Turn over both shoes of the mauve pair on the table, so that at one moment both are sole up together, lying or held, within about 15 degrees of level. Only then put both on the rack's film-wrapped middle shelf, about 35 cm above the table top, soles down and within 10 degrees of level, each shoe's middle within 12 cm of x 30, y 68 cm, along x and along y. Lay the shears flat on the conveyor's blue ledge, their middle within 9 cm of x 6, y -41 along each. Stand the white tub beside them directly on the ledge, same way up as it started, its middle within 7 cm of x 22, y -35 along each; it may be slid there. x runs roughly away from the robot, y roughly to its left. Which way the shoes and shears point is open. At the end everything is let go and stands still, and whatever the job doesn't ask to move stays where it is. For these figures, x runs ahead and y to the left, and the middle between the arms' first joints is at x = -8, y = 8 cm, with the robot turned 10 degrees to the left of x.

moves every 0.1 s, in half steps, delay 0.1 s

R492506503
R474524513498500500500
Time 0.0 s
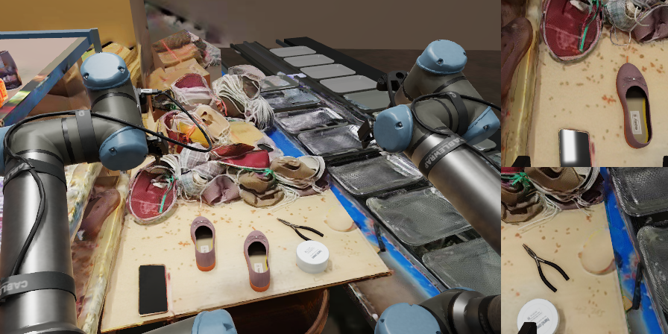C533 R585619463493586551599500513087 L436620441493587549599498516088

R445550524494502501500
R414576529490502502500
R385600530488504502500
R364620522490504502500
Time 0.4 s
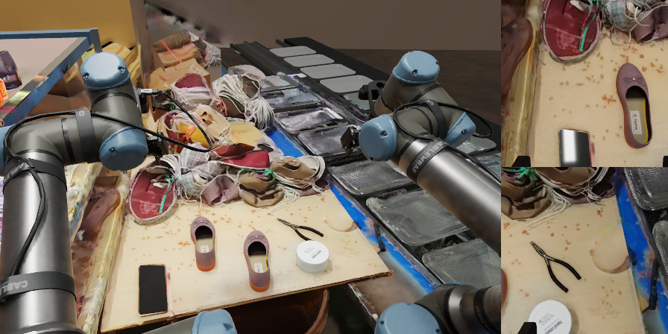C533 R571631467492588547599502512087 L436620441493587549599498516088

R349636508490504502500
R342646489490504500500
R340652469491504497500
R347654447495504497500
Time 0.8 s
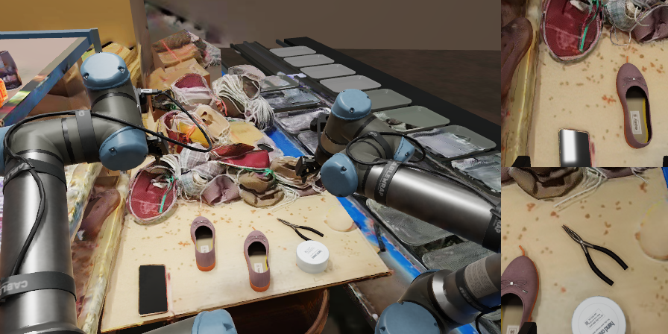C533 R542657466494591541600503509087 L436620441493587549599498516088

R360650431497504496500
R378642420
R398630414501502496500
R418616415504502497500
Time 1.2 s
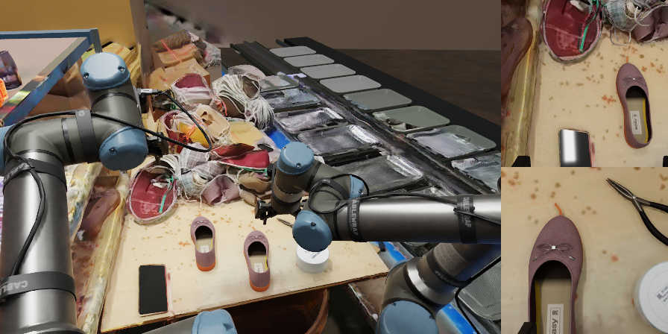C533 R521681454496591540600501507087 L436620441493587549599498516088

R440598423506502497500
R458578434
R471556450504500499500
R482534469
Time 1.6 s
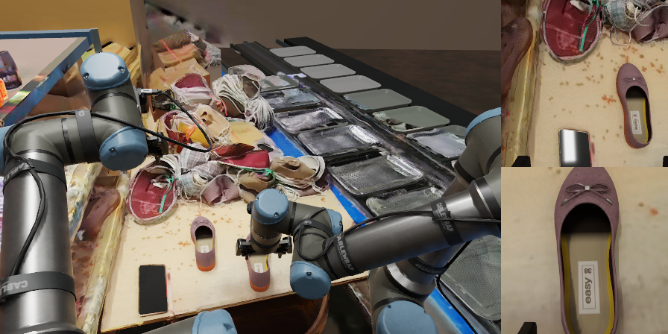C533 R510699440498590543600500506087 L436620441493587549599498516088

R494516487
R499504496
hold
hold
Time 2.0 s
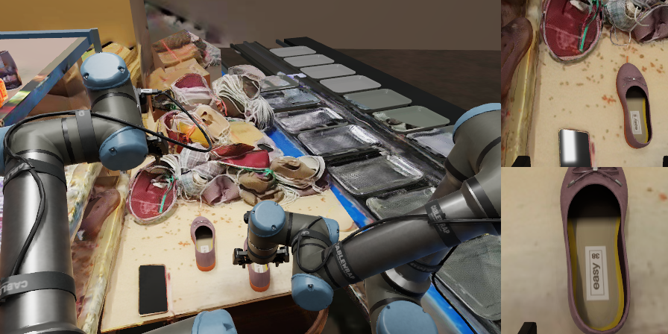C533 R509701438498590543600499506087 L436620441493587549599498516088

hold
R498506513508500501500
R498512523514500502500
R499518529518500501500
R499516529518498501500
R499516527518498501500
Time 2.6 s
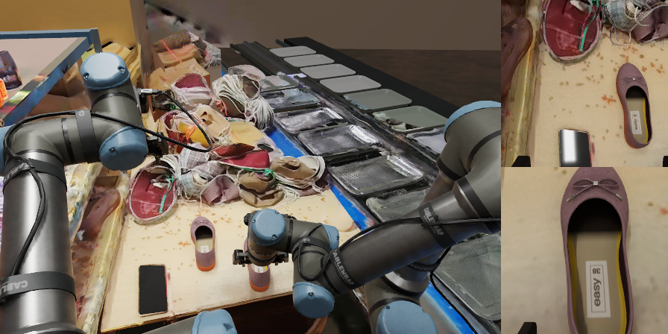C533 R509703443497585552600500506087 L436620441493587549599498516088

R499516527518498501500
R500516526516500501500
R501516528518500501500
R499518529518498501500
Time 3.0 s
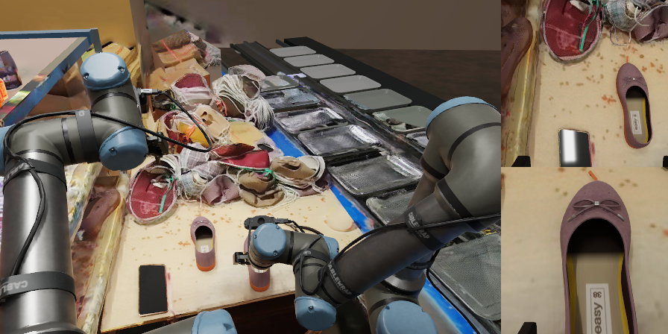C533 R509706448496579562600500507087 L436620441493587549599498516088

R499518527518498501500
R499518527514498502500
R498520525513500502500
R499522527512500500500
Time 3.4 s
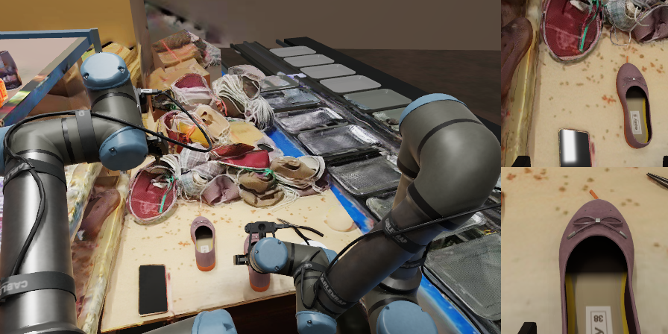C533 R508709453494572569600500508087 L436620441493587549599498516088

R500522526512500500500
R500522526512500500500
R500522524512500500500
R500522524512500500500
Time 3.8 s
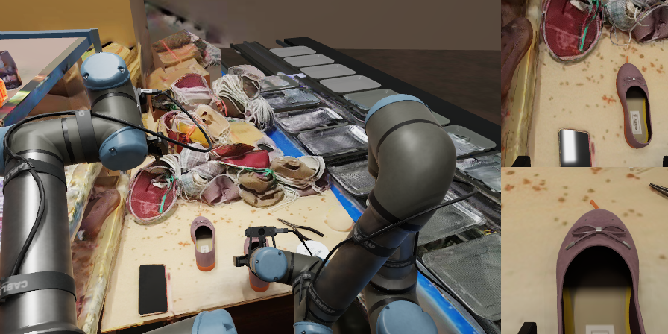C533 R508713457494566575600500508087 L436620441493587549599498516088

R499516520510500500500
R500510510504500499460
R501504504502500500460
R500500500500500500460
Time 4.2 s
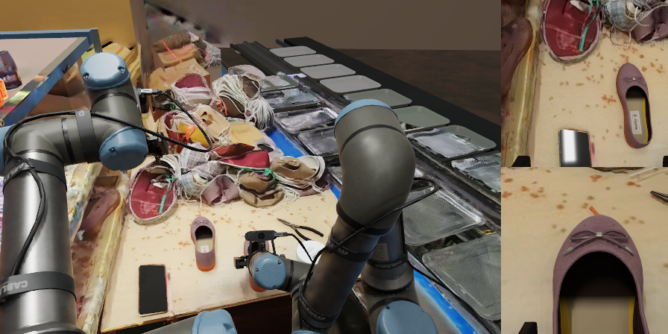C533 R508715460494563577600500508069 L436620441493587549599498516088

R500500500500500500460
R500500500500500500460
R500500500500500500460
R507460507497500517490
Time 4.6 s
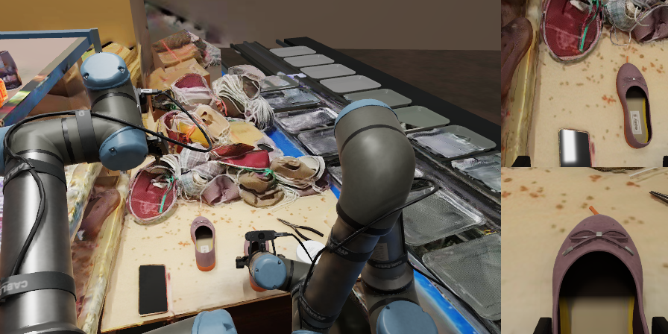C533 R508715460494563578600500508069 L436620441493587549599498516088

R518420513491500532490
R523392518490500546490
R523396516490500546490
R525400516492500546490
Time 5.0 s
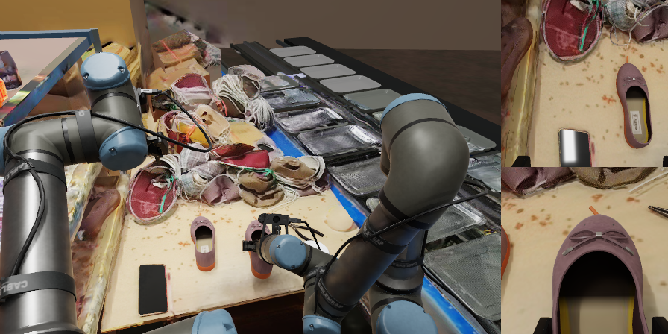C533 R511702462481564574598520507069 L436620441493587549599498516088

R525402516490500546490
R525406518489500544490
R523408518489500544490
R523410518492500546490
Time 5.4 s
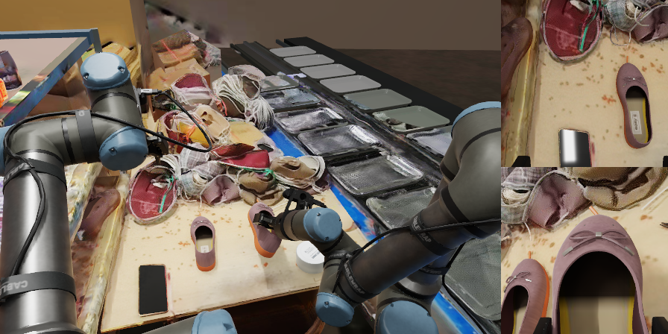C533 R516682465461560570586551505069 L436620441493587549599498516088

R523412518492500546490
R523416518492500546490
R523416518490500546490
R514450512493500530490
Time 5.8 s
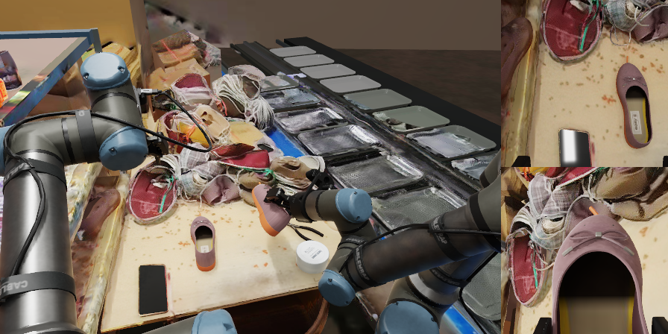C533 R519669468446551567570571501069 L436620441493587549599498516088

R507478505498500513490
hold
hold
hold
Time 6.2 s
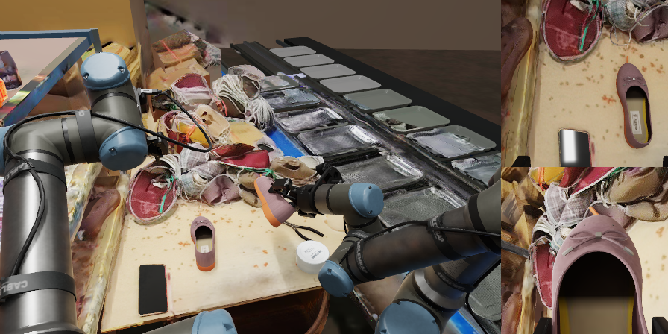C533 R521664469442547566563578500069 L436620441493587549599498516088

hold
L501506506
L502524522
L504554544498500498500
L511584563
L521610575496500499500
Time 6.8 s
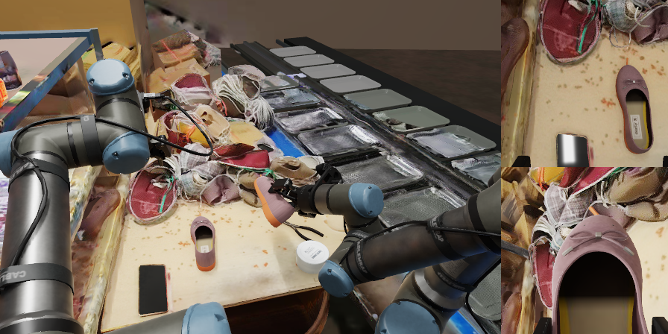C533 R521664469442547566563578500069 L436628448494587548599498516088

L534632577494500501500
L547652573494500499500
L561666560
L571672545496500501500
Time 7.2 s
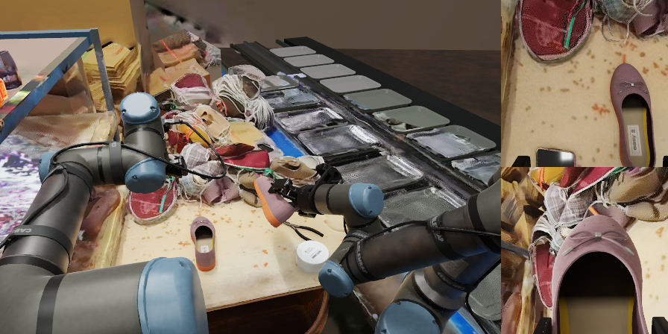C533 R521664469442547566563578500069 L444654462494589546599498516088

L577672525
L578664507
L573650489496500501500
L565632477
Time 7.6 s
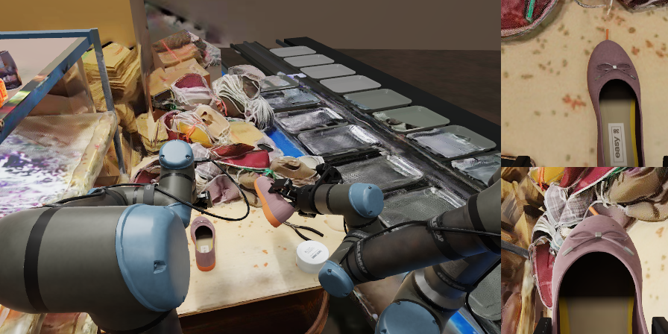C533 R521664469442547566563578500069 L459684464494589544599499516088

L554608472
L540580473
L523546482
L510520490
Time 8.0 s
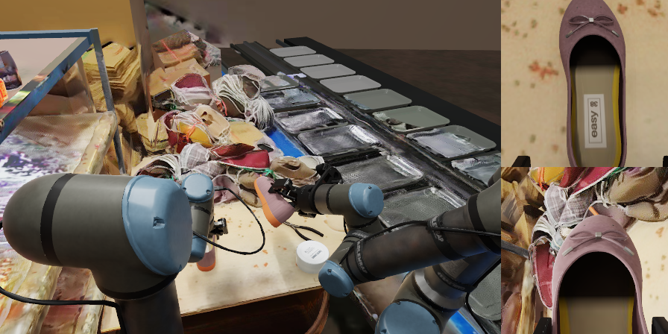C533 R521664469442547566563578500069 L466699460493590543599500516088

L504506497
hold
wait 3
L497508509507500503500
L495514519515500504500
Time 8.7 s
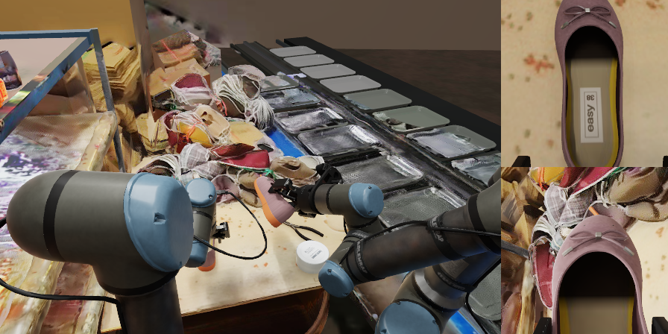C533 R521664469442547566563578500069 L467701460493590544599500516088

L497520527521500504500
L497520527521500503500
L497516521515500504500
L495516519515500504500
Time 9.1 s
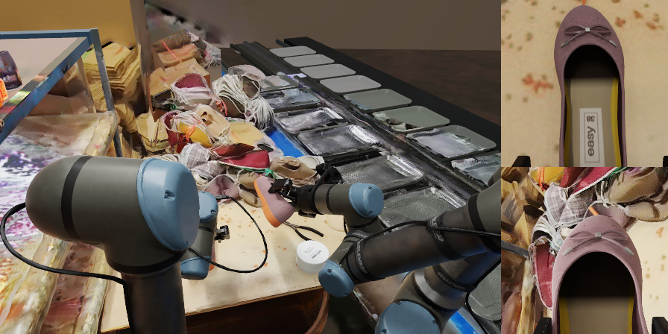C533 R521664469442547566563578500069 L466705464491583555599500516088

L496516521517500503500
L496520525519500503500
L497520527519500503500
L497516521515500504500
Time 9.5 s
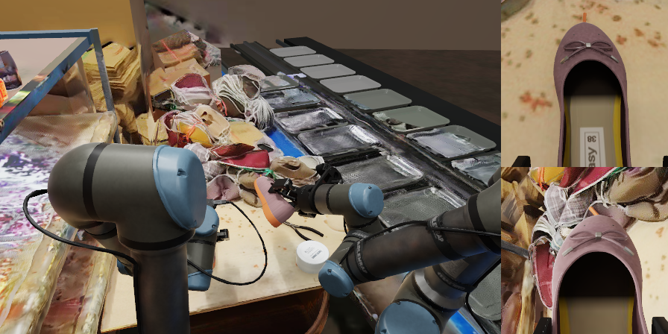C533 R521664469442547566563578500069 L466708469489576564599500516088

L497516519513500502500
L497516519511500502500
L496522523513500502500
L494522525513500502500
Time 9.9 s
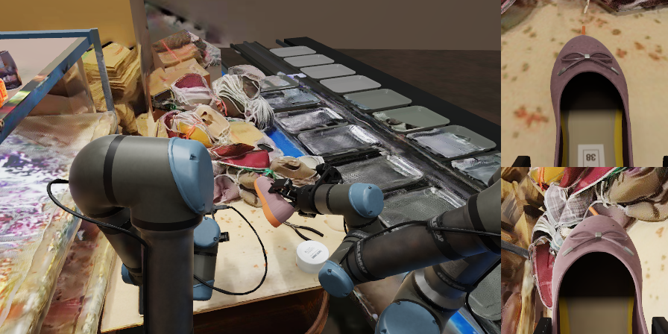C533 R521664469442547566563578500069 L465710472489571569599500516088

L495520527513500502500
L495520527513498502500
L494520525513498502500
L496516521509500503500
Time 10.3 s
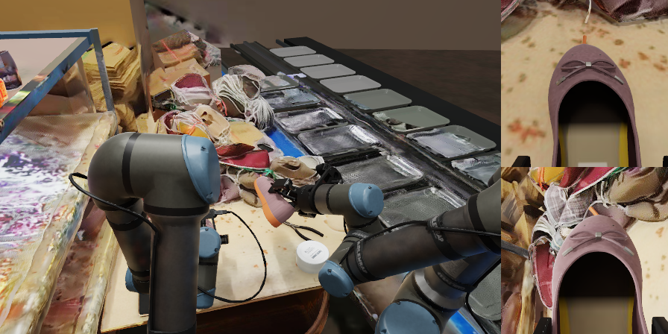C533 R521664469442547566563578500069 L464715477487565575599500517088

L498508513504500501460
L497502505502500500460
L498500502500500500460
L500500500500500500460
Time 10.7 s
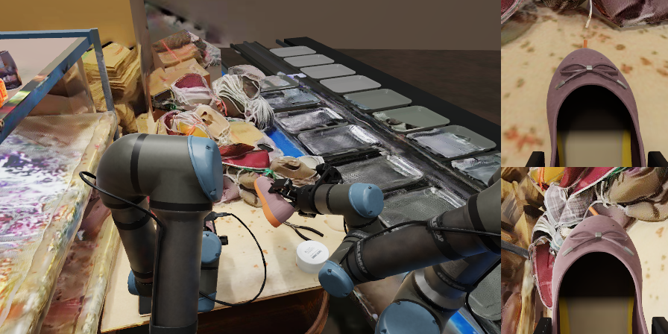C533 R521664469442547566563578500069 L464716478487563577599500517070

L500502500500500500460
L500500500500500500460
L504456501515502495460
L509412503531504489490
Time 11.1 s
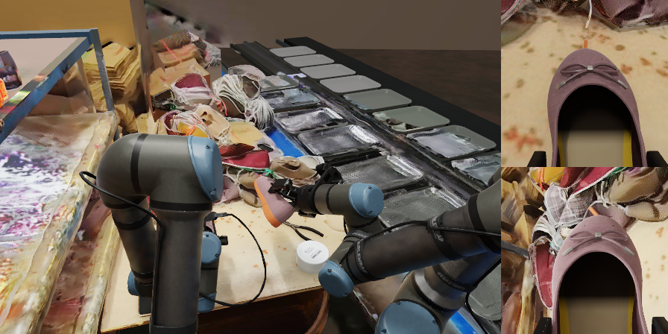C533 R521664469442547566563578500069 L464715478487562577599499516070

L513374504544504484490
L513374504542506485490
L508418501527504491490
L500464500511502496490
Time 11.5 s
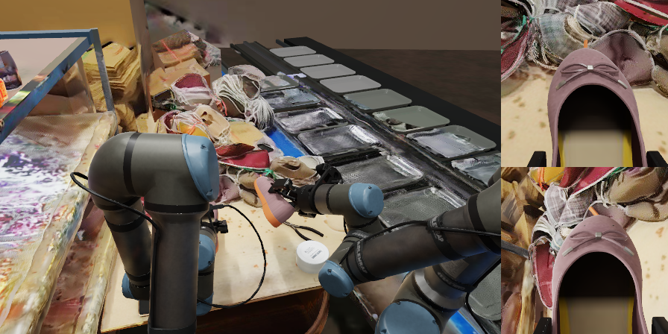C533 R521664469442547566563578500069 L467694479495542591598487511070

hold
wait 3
R516466511495500517490 L504452501517500495490
R535434524491500532490 L511408502533502490490
R549408534489502544490 L514376502544504486490
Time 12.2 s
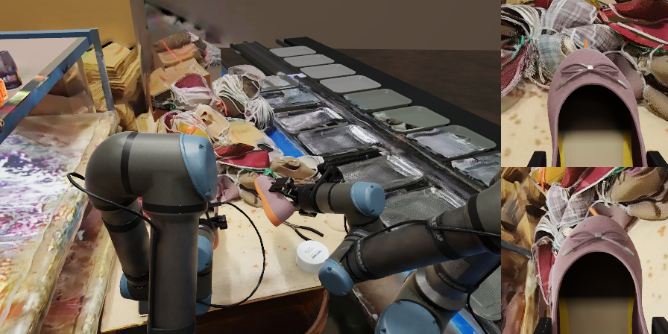C533 R524659471437544565556583498069 L467686479496533594598483510070

R546410533491500544490 L514376500542506485490
R546410533490500546490 L512376500542506485490
R549410534490500546490 L513374502542506485490
R549410534490500546490 L513376502542506487490
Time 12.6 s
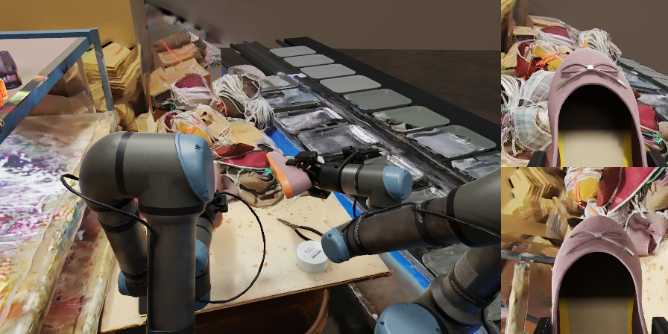C533 R532643477427528562529595492069 L470664479502506600596472500070

R549410534491500544490 L512376500542504487490
R548410532489500544490 L512376500542504487490
R548410532489500544490 L512376500544504484490
R549410534490500546490 L512374500544506484490
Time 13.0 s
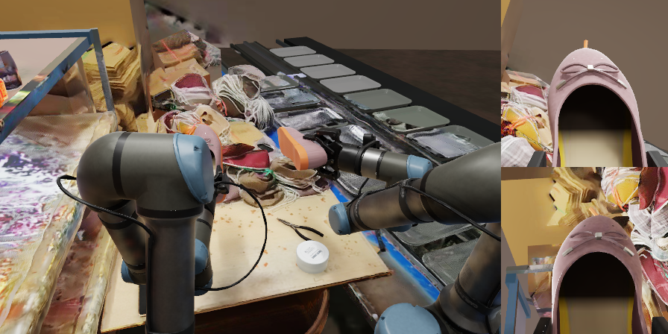C533 R541626483422510561501599486069 L472641479504479598593465489070

R549410534492500546490 L514376498544506484490
R549412534489500544490 L514376498542506487490
R548412532489500544490 L514376498542506487490
R551412534489500544490 L514376498542506485490
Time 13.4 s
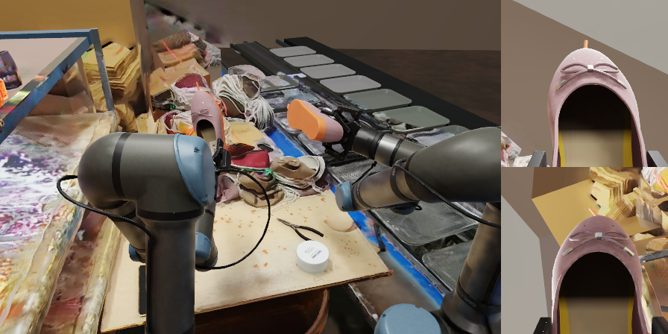C533 R550610489422491561473594479069 L474618479504453588589462475070

R551410534490500546490 L514376498542506485490
R532442521489500544490 L510422496525528455490
R514474510489500544490 L504468499508554430490
R502500500489500544490 L500500500496572409490
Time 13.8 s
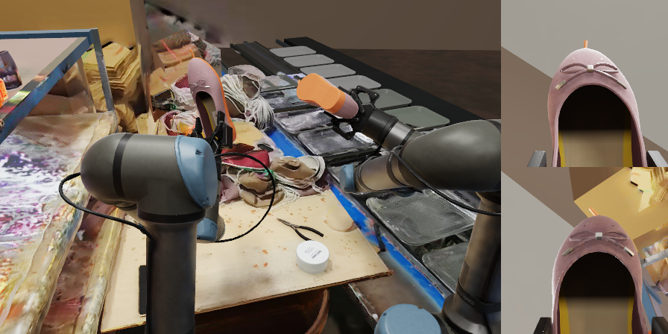C533 R556598493426474562450583475069 L476603479503437578577452459070

R502500502490500546490 L500498500499572411490
R502500502490500546490 L500498500498572409490
R500498502489500544490 L502500500499574411490
R502500502489500544490 L500502502497574411490
